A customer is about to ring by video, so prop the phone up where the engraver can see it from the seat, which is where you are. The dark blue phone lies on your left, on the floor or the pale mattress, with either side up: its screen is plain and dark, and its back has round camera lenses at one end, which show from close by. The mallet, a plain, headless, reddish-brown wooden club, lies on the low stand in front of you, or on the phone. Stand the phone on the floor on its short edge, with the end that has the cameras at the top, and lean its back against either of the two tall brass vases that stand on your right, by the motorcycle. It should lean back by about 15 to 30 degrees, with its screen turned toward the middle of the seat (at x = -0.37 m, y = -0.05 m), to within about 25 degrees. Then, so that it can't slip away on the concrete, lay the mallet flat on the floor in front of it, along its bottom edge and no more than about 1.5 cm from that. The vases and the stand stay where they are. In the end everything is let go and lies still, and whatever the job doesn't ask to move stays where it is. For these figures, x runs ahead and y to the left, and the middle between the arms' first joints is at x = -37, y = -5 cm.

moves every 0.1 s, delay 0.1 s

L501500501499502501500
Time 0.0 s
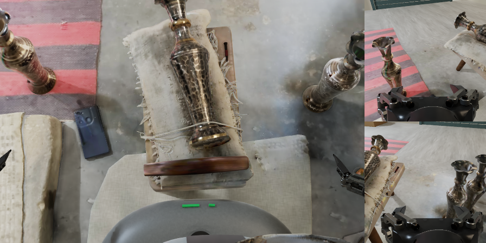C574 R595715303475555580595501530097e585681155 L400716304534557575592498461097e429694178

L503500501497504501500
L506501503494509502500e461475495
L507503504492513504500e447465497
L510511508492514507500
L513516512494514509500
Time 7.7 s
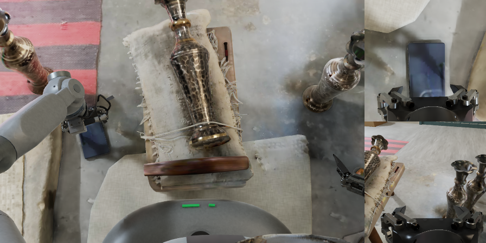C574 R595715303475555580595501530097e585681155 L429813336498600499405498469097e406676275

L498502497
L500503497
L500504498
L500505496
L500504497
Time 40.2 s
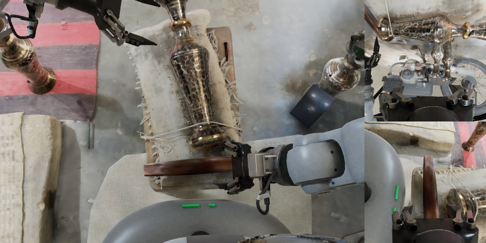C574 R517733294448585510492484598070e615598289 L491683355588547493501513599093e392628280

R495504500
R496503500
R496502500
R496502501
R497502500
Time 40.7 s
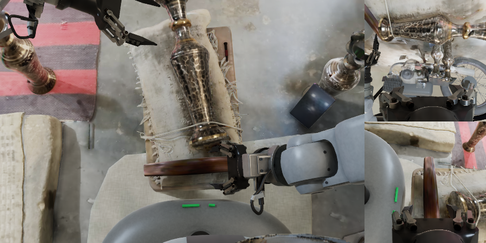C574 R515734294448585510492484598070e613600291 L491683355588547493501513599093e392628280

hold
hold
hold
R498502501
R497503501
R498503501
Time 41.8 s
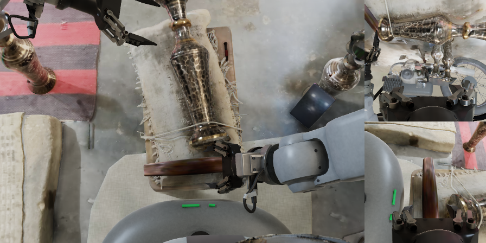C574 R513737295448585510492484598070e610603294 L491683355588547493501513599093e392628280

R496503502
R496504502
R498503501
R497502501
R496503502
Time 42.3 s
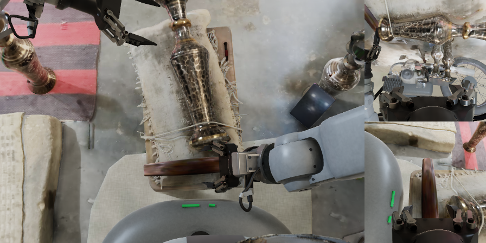C574 R511738296448585510492484598070e609604296 L491683355588547493501513599093e392628280

R496504502
R498503502
R497503501500499500500
R496504501
R496504501
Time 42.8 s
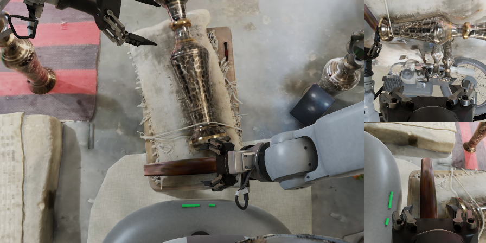C574 R510740297449585510492484598070e607606297 L491683355588547493501513599093e392628280

R497502500
R497503500
R496504500
R496505501
R497503500
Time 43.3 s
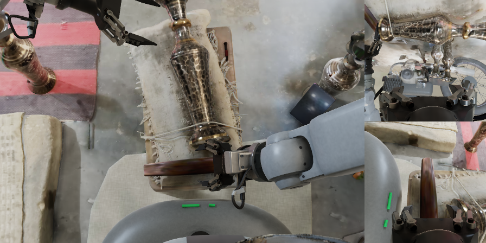C574 R508742297449585510491484598070e605608298 L491683355588547493501513599093e392628280

R497503500
R497503500
R496504501
R497503501
R497503500
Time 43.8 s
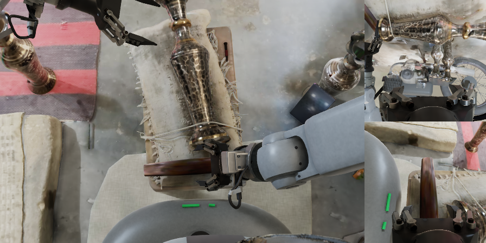C574 R507744297449585510491484598070e604609300 L491683355588547493501513599093e392628280

R497504500
R497503500
R498501501
Re504503499
Re504503499
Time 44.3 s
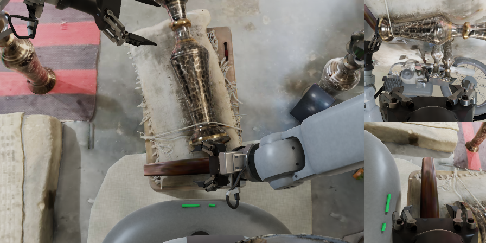C574 R506745297449585509491484598070e603611300 L491683355588547493501513599093e392628280

hold
hold
hold
R500499501501500500460
R500499501501500500460
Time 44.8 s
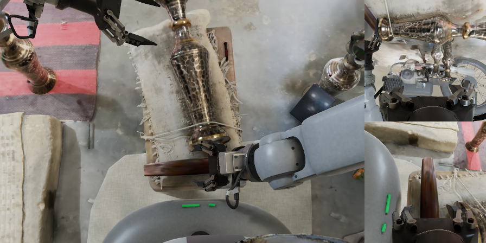C574 R506745297448585510491484598064e604612300 L491683355588547493501513599093e392628280

R500500499500500500460
R500500500500500500478
R500500500500500500479
R500500500500500500479
R500500500500500500479
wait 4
R500492500
R501485500
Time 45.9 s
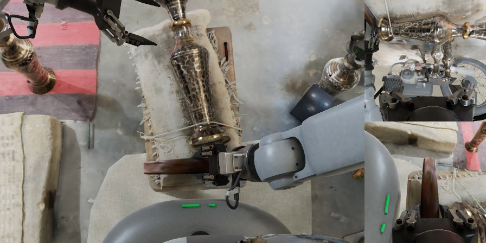C574 R506745297449585510491483598039e605611299 L491683355588547493501513599093e392628280

R507474497498501501490
R515468493497501502490
R526476493497503503490
R532486491495504503490
R535492491494504502490e540495465
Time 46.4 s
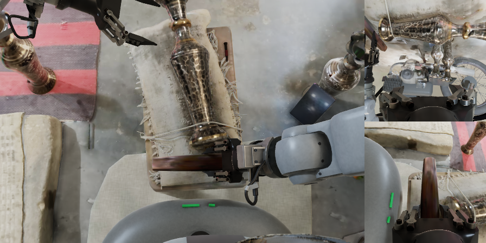C574 R514733296447584508494487599039e615601290 L491683355588547493501513599093e392628280

R534492493496504503490e540498462
R534493493495505503490
R535494491494505503490
R523496495497504503490
R524497495497504502490
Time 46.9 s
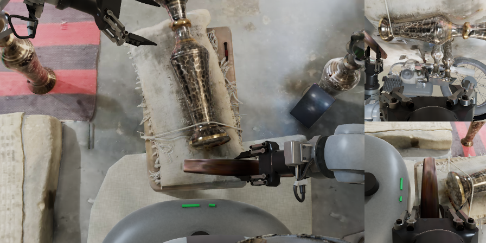C574 R531730294444582505501495600039e632598272 L491683355588547493501513599093e392628280

R530495493495503503490
R535495495495505503490e527504453
R524498498497504502490e520506466
R522497496497504503490
R530495494496503503490
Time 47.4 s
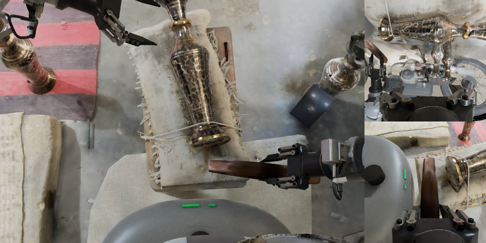C574 R545728291441580502506501600039e642598256 L491683355588547493501513599093e392628280

R536496495495505503490
R524498496497504502490
R524498495497504502490e506501476
R529495493495503503490e504497475
R535497495495504503490
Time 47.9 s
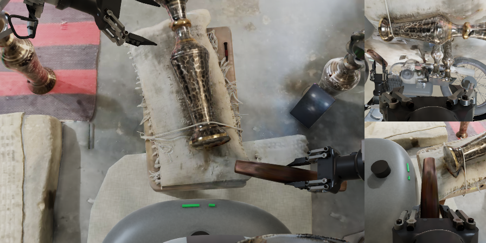C574 R560726289437578500511509599039e646597241 L491683355588547493501513599093e392628280

R524498496497503501490
R525504498498505500490
R529506500499507501490
R528508501499507500490
R520516507502508498490
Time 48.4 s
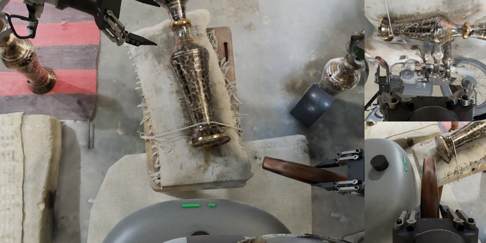C574 R574727289436576503519513597039e646594236 L491683355588547493501513599093e392628280

R516524513506510496490
R511523509505509497490
R508523508504509498490
R510527514506511497490
R509527512506510497490
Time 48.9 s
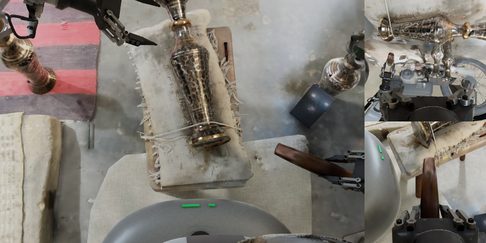C574 R583738296443579521536501593039e649601233 L491683355588547493501513599093e392628280

R507526511506510497490
R509528514507511496490
R507526513506510497490
R507525514506510498490
R509527517507511497490
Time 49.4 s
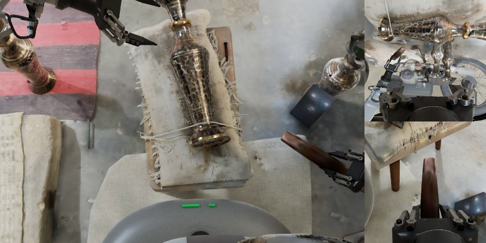C574 R590752303455580540552486584039e653617227 L491683355588547493501513599093e392628280

R508526515506511497490
R504526515506510498490
R505527517506510498490
R504526517505509499490
R500527517501506500490
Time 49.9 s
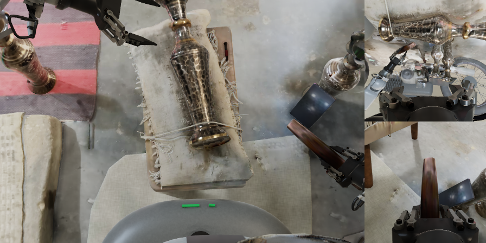C574 R596765312469577556564474572039e652642215 L491683355588547493501513599093e392628280

R497530518498504500490
R495530520498503501490
R492531519497502502490
R492532518496501502490
R492531518495501502490
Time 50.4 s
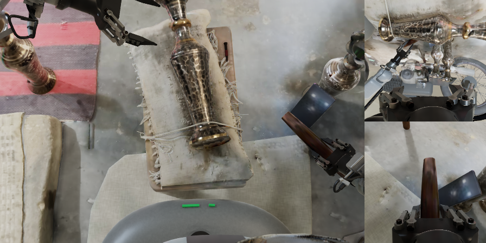C574 R595781321472579554567476570039e645665212 L491683355588547493501513599093e392628280

R494521512497501502490
R493521512497500502490
R492527515495499502490
R492530520495500502490
R494521512497500501490
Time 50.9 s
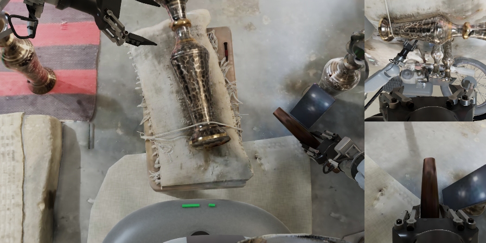C574 R592794328470582548568484571039e638679219 L491683355588547493501513599093e392628280

R495519509497500501490e485518510
R494519510496500501490e485518512
R495513511
R495510509499500501490
R496512506498500501490
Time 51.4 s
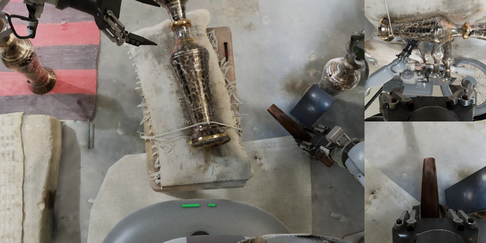C574 R590804333469585543568488572039e631687225 L491683355588547493501513599093e392628280

R495509508
R496506505499499501490
R496505504
R497505505
R496505504499500501490
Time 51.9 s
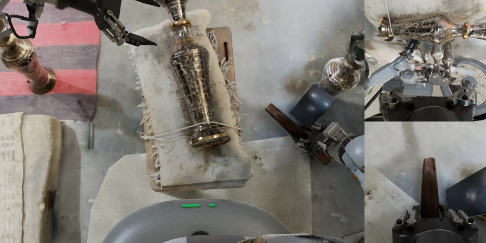C574 R590808336468585541568490572039e628690229 L491683355588547493501513599093e392628280

R496504504
R497502504
R497502502
R497503503
R497501503
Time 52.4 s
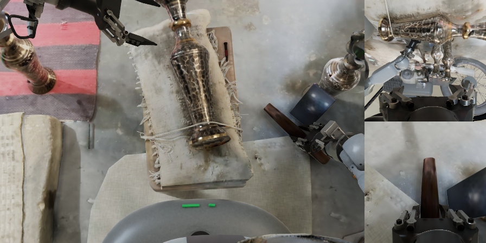C574 R589810336468586540569491572039e626692231 L491683355588547493501513599093e392628280

R497500502
R497499502
R497498502
R497498501
R497498501
R497498501
R497498501
R497498501
R498499501
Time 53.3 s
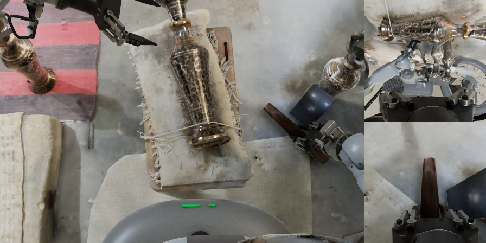C574 R589811337468586541569491572039e626692232 L491683355588547493501513599093e392628280

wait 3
R499500502
R499501504
R499502505499500500490
R500503505
R500503506
